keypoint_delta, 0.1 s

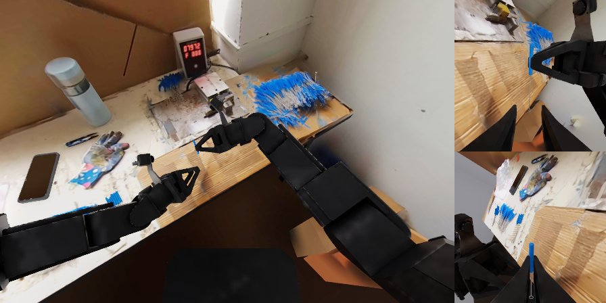R -74 474 287, -89 43 -13, 28 75 60, 4. L -90 490 221, 60 31 73, 62 -76 -19, 29. Base. Camera 602, 0 87 50, 100 0 0

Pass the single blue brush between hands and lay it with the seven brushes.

R499500500501502502499496497 L501501503503496499497503501 B500500500
